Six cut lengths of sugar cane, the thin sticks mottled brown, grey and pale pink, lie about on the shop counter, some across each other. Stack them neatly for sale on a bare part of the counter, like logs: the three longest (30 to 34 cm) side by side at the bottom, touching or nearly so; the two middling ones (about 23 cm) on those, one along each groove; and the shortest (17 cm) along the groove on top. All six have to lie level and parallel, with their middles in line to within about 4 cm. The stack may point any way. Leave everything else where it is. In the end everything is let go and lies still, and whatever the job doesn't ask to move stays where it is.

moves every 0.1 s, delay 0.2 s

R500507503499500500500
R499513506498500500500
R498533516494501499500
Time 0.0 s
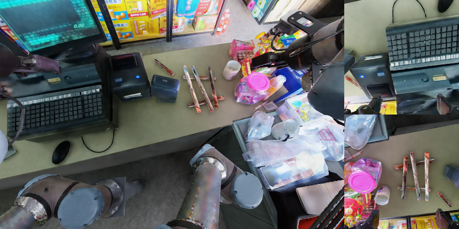C568 R578589330496588547400499492087 L412587318498588548400501493087

R496550525491501499500
R494570535488501499500
R493586543486501499500
R492596548484501499500
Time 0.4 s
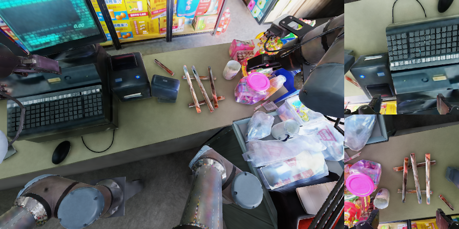C568 R578597334496590543400500493087 L412587318498588548400501493087

R491602550483501498500
R490605551483501498460
R490607551483501498460
R490607551483501498460
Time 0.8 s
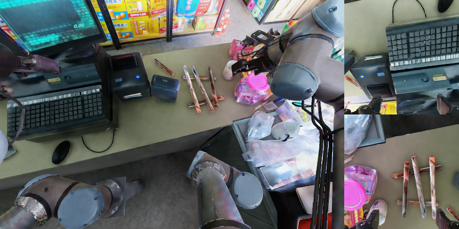C568 R576623347498596529400499494087 L412587318498588548400501493087

R490608551484501499490
R490608552484501499466
R490607553485501499483
R491601549486501499500
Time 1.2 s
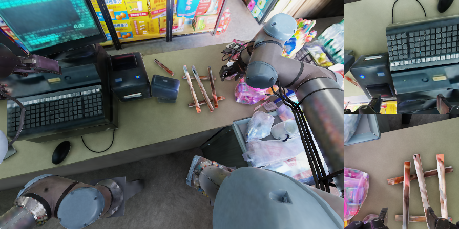C568 R574645358499599517400499495047 L412587318498588548400501493087

R491595546487501499500
R493576537489501499500
R494560529491501499500
R496539519494500499500
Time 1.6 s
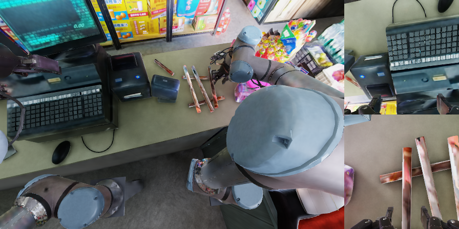C568 R572669370499600505400500496046 L412587318498588548400501493087

R498524512497500499500
R499513506
R500506503
R500503502
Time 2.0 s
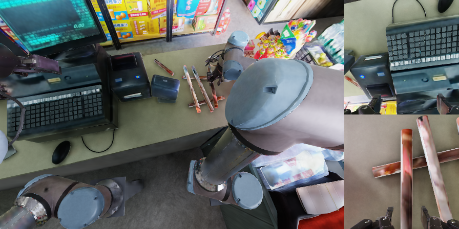C568 R572678374500600500400500496046 L412587318498588548400501493087

hold
hold
hold
hold
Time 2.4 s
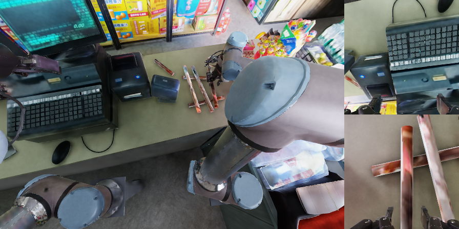C568 R572679374500600500400500496046 L412587318498588548400501493087

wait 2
R500504501
R499510501
R499514501
R499518501
R499517500
R500514499
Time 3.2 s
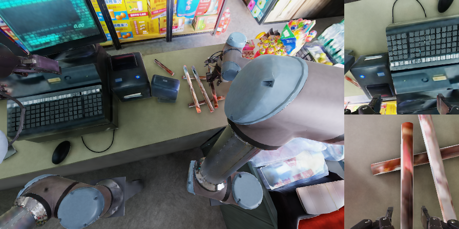C568 R572681375500600500400500496046 L412587318498588548400501493087

R500509499
R500505499
R500502499499500501460
R500500499499500501460
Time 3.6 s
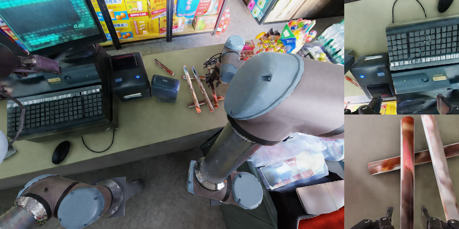C568 R572684375500600500400500496046 L412587318498588548400501493087

R500499499499500501460
hold
R501492500500500500463
R500486500500499500478
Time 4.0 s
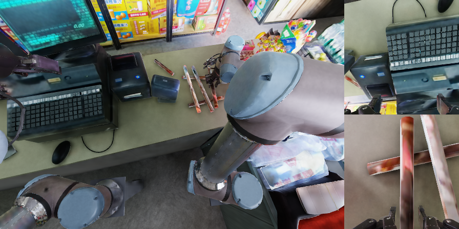C568 R571684375500600500400500496022 L412587318498588548400501493087

R498476507500492500478
R495468514500485500478
R485472531500473500490
R476478545500462500490
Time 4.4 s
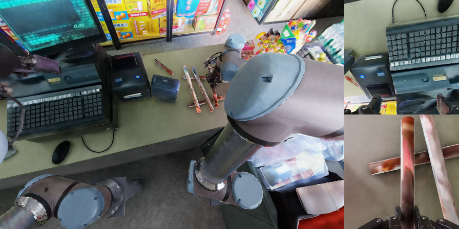C568 R571681376500600500400500493022 L412587318498588548400501493087

R466486560500454500490
R458494569500449500490
R454498575500446500490
R451500578500445500490
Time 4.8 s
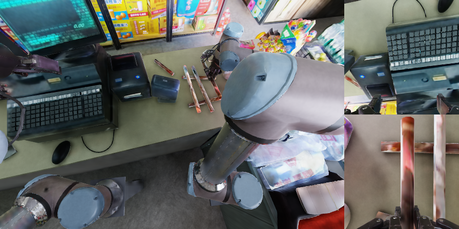C568 R565675388500600500408500462022 L412587318498588548400501493087

R454501580500443500490
R458503581500442500490
R469507580500440500490
R478510579500439500490
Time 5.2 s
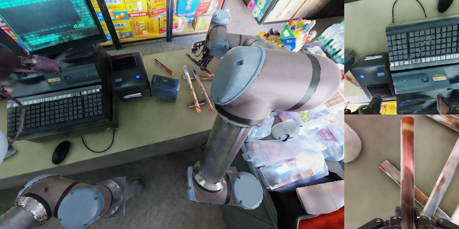C568 R554675407500600500435500424022 L412587318498588548400501493087

R489516571500442500490
R497521563500446500490
R501521547500457500490
R503520535500466500490
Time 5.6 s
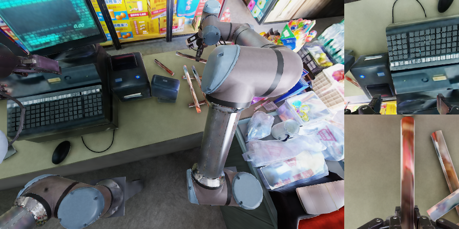C568 R550678425500600500479500402022 L412587318498588548400501493087

R503515521500478500490
R502510512500487500490
R502506506500493500490
R502503503499497500490
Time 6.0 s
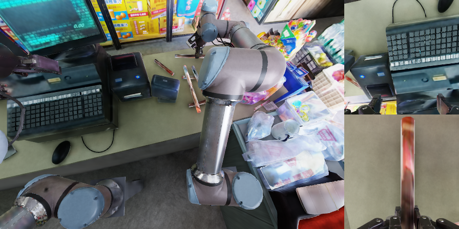C568 R550682434500600500506500400022 L412587318498588548400501493087

R502502501
hold
hold
hold
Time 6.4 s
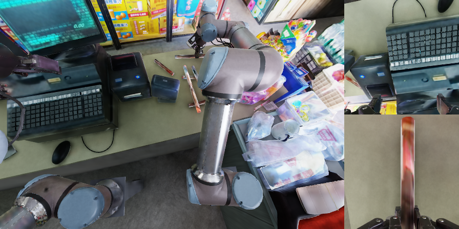C568 R550683434500600500508500400022 L412587318498588548400501493087

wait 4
R499504500
R499508500
R499513500
R499517499
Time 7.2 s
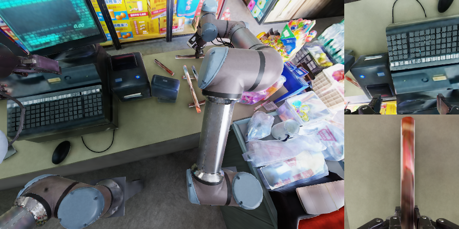C568 R551683434500600499508499400022 L412587318498588548400501493087

R499516499
R499514499
R499510500
R499506500
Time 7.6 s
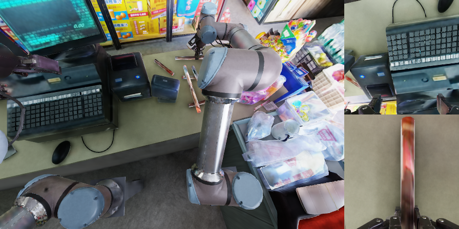C568 R551687434500600499508499400022 L412587318498588548400501493087

R499503500500500500514
R499502500500500500508
R499494500500501500508
R499487500500502500508
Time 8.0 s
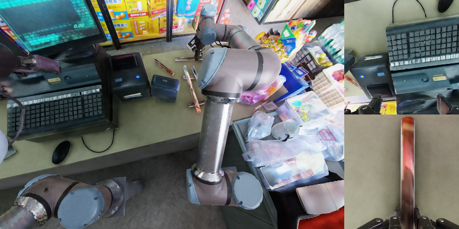C568 R551688434500600500508500400022 L412587318498588548400501493087

R500472495500513500508
R500458490501524500500
R501455470501537500500
R503458449501546500500
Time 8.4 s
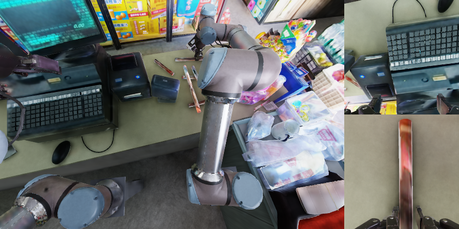C568 R551685434500600499502499400029 L412587318498588548400501493087

R504470428500551500516
R506478414500553500516
R506486405500554500516
R506492400500554500516
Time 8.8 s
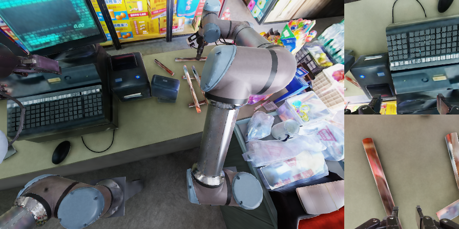C568 R551676421500600499465499406029 L412587318498588548400501493087

R506495397501554500509
R506498396501554499500
R506504403501551499500
R506510410500548500500
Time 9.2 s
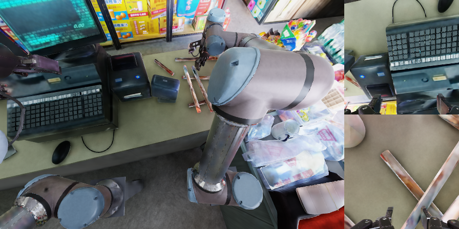C568 R552675397500600499427499432046 L412587318498588548400501493087

R506514430500538500500
R505516448500529500500
R503513467500519500500
R502508481501511500500
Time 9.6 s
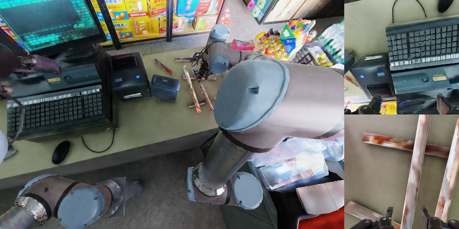C568 R554677377500600499407500463046 L412587318498588548400501493087

R501504490501506500500
R501501496
hold
hold
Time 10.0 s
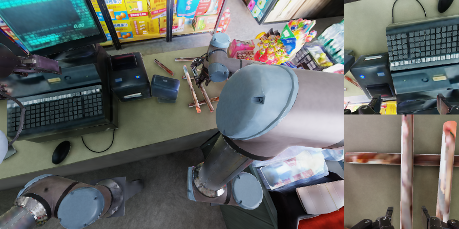C568 R554680372500600500404500472046 L412587318498588548400501493087

R500498500
hold
hold
hold
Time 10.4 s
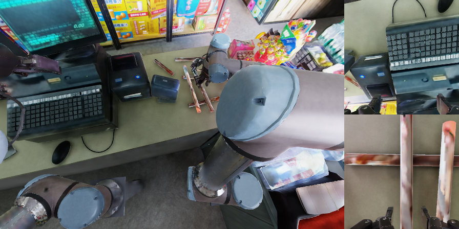C568 R554680372500600500404500472046 L412587318498588548400501493087

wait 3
R500504500
R500508500
R500513500
R500518500
R500517499
R500515499
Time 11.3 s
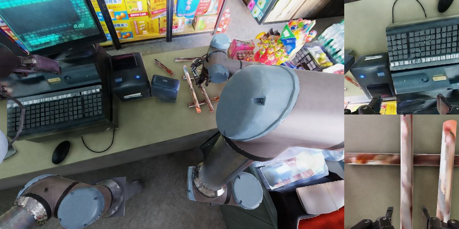C568 R554681372500600500404500472046 L412587318498588548400501493087

R500510499
R500506499
R500503500499500500460
R500501500499500500460
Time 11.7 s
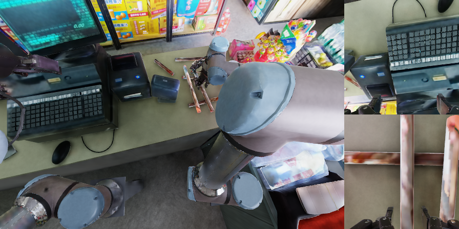C568 R554684372500600500404500472046 L412587318498588548400501493087

R500500500499500500460
hold
R500492500500499500463
R500486501500499500478
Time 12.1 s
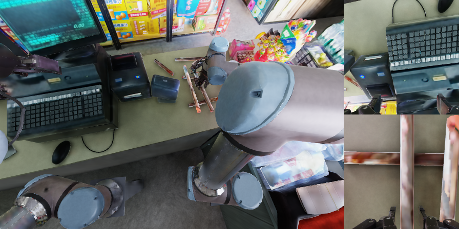C568 R554684372500600500404500472022 L412587318498588548400501493087

R497475511500493500478
R494466521500487500478
R487469542500474500490
R480475560500463500490
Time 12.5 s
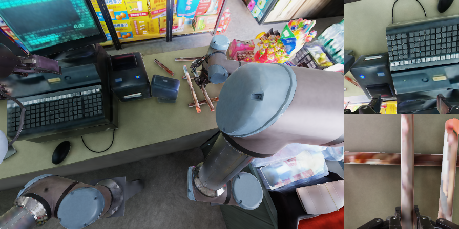C568 R554680373500600499405500469022 L412587318498588548400501493087

R474485575500454500490
R470493584500449500490
R469498590500445500490
R469501593500443500490
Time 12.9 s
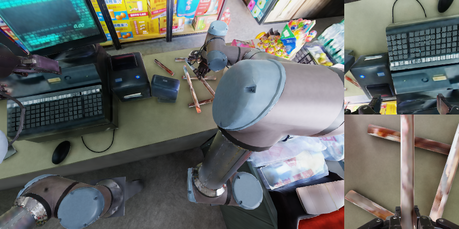C568 R550674388500600500419500441022 L412587318498588548400501493087

R478507591500441500490
R487513588500439500490
R505522571500442500490
R520529556500445500490
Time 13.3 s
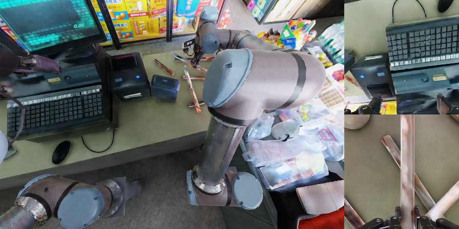C568 R543674410500600500456500410022 L412587318498588548400501493087

R526528537500456500490
R529526523500466500490
R522519513500478500490
R514512507500487500490
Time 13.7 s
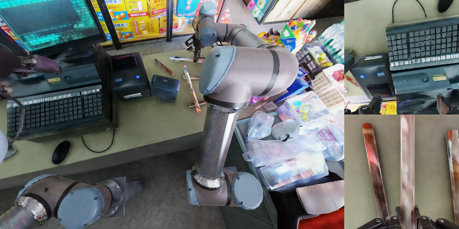C568 R548680423500600500497500400022 L412587318498588548400501493087

R508508503500493500490
R504505502500497500490
R502503501
R501503501
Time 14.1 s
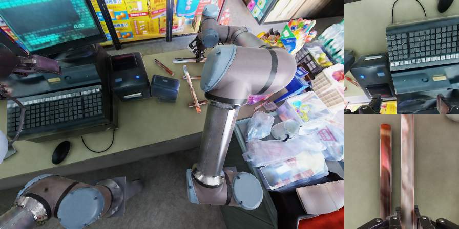C568 R551682424500600500508500400022 L412587318498588548400501493087

R501502500
hold
hold
hold
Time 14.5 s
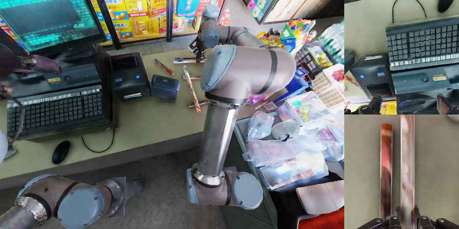C568 R551683425500600500509500400022 L412587318498588548400501493087

hold
R500505500
R501509500
R501514500
R501517500
R500515500
R500513500
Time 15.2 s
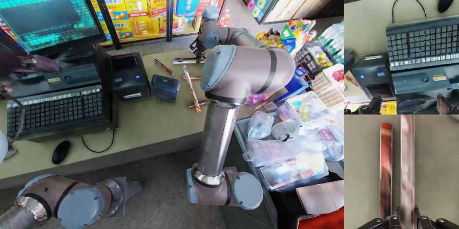C568 R552685425500600500508500400022 L412587318498588548400501493087

R500509500
R500505500
R500503499500501499514
R500501499500501499508
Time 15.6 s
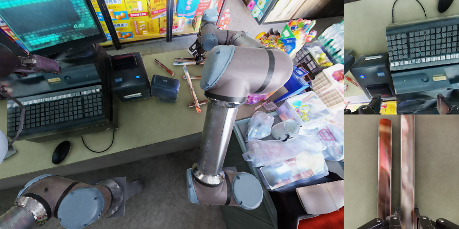C568 R552688425500600500508500400022 L412587318498588548400501493087

R500494500500502499508
R500486500500503500508
R498473496500514500508
R498460492500524500500
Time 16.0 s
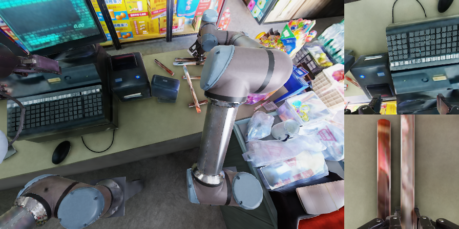C568 R552688425500600500507500400033 L412587318498588548400501493087

R495457475500537500500
R491459458500547500500
R486468439500553500516
R482476425500556500516
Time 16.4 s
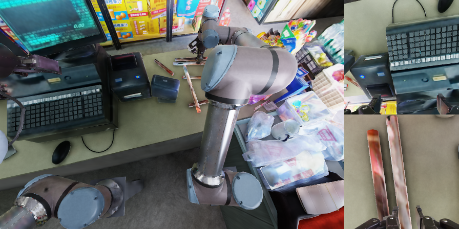C568 R551680421500600499485499401029 L412587318498588548400501493087

R478483418501557500516
R476488413501558500516
R475493411501558500509
R475496410501558500500
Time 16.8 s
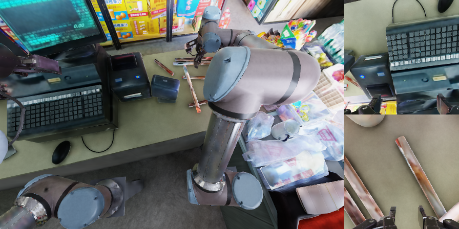C568 R547675403500600499441500419046 L412587318498588548400501493087

R477504417501554500500
R479511424501550500500
R483515441500539500500
R487517456500529500500
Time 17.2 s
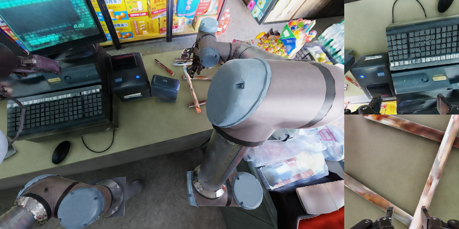C568 R541675382500600499411500455046 L412587318498588548400501493087

R491512472500518500500
R494507484500510501500
R496503492501505501500
R498500496
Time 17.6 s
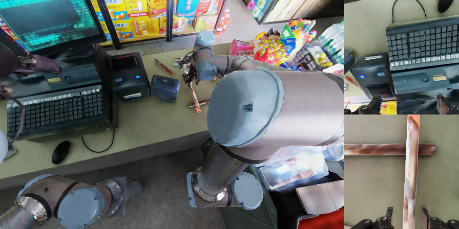C568 R538680372501600499403500477046 L412587318498588548400501493087

R498499498
R499498499
R499498500
hold
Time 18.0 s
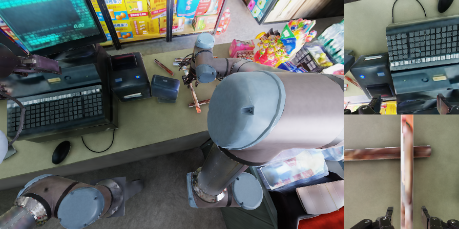C568 R538680371500600500402500479046 L412587318498588548400501493087

hold
hold
hold
hold
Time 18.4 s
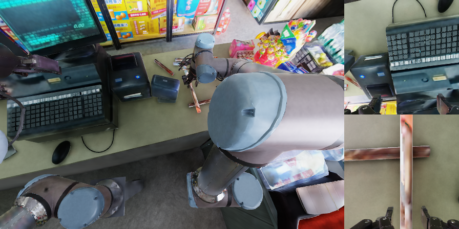C568 R538680371500600500402500479046 L412587318498588548400501493087

R500504500
R500507500
R501512500
R500517500
R501517499
R500515499
R500510499
R500506499
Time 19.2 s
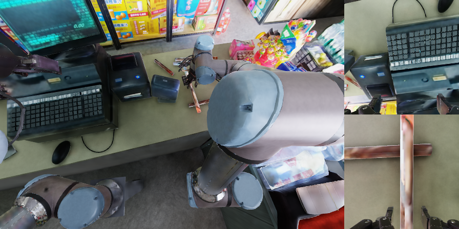C568 R538683372500600500402500479046 L412587318498588548400501493087

R500503499499500499460
R501501499499500499460
R501501499499500499460
R501500500
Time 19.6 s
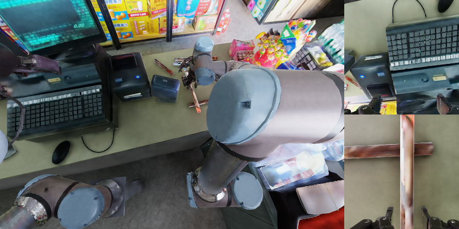C568 R538684371500600500402500479046 L412587318498588548400501493087

R500494500500500500463
R500487501500499500479
R499479508500493500479
R499472516500487500478
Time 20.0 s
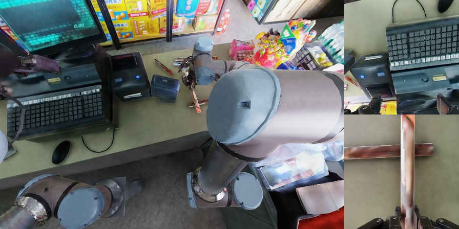C568 R538683371500600500402500479022 L412587318498588548400501493087

R501477536500475500490
R503484553500465500490
R508492571500458500490
R512498583499453500490
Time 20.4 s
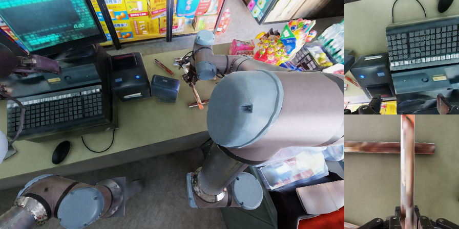C568 R538677377500600500406500465022 L412587318498588548400501493087

R516501591499451500490
R517502595499449500490
R518504596500448500490
R518505597500447500490
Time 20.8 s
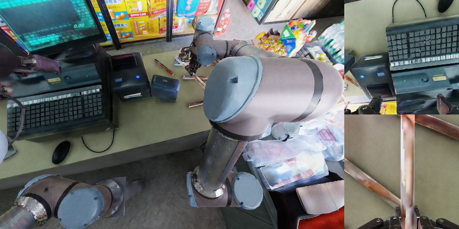C568 R540676397500600500427500432022 L412587318498588548400501493087

R519508597500447500490
R520510596500447500490
R519515589500451500490
R519519581500455500490
